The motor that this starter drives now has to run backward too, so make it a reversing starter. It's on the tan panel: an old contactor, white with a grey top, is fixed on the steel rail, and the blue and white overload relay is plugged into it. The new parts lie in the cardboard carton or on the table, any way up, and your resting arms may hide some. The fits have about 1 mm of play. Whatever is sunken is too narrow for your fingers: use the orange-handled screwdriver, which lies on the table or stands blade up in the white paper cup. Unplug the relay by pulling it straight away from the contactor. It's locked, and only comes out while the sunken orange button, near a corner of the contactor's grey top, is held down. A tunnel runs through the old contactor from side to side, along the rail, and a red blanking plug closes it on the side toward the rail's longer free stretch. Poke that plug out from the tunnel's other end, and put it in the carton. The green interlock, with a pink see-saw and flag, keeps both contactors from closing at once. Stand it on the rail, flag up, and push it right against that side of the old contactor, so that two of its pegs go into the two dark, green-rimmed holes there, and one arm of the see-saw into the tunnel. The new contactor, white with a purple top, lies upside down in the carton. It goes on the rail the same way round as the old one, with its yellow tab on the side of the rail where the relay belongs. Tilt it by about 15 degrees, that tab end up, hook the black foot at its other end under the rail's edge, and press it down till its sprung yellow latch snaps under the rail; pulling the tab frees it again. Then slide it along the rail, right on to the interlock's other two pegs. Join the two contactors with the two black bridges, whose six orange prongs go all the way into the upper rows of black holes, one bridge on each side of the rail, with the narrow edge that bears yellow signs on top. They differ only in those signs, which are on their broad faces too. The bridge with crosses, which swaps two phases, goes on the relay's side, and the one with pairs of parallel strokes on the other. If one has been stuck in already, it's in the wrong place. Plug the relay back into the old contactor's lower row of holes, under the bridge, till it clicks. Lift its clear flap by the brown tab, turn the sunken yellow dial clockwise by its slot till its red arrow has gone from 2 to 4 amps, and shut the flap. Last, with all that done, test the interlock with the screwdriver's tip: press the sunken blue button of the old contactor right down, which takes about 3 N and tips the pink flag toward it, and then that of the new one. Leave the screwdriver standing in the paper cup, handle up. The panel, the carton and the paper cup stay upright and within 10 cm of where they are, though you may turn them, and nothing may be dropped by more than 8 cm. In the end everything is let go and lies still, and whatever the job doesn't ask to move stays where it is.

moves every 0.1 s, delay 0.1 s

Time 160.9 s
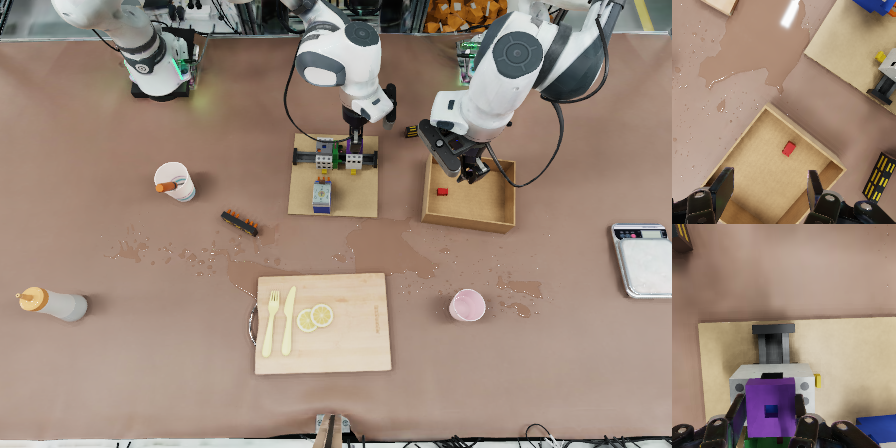C570 R509751398499599490497490401040e413623438 L561709358500600501452499588060e616597455

R499506494510500499490
R499506495507500499490
R499506496505500500490
R499505497504499500490
R499505497504499500490
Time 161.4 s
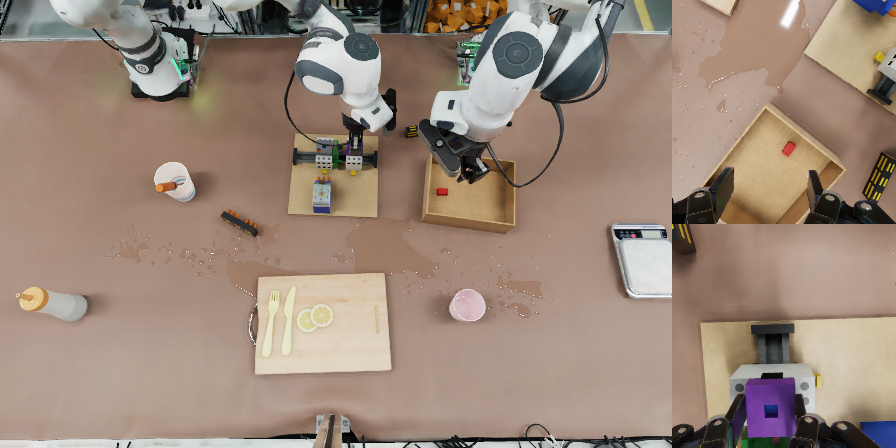C570 R509751397499600495497495400040e412624435 L561709358500600501452499588060e616597455

R499505497504499500490
R499505497503500500490
R499505498
R499505498
R499505498
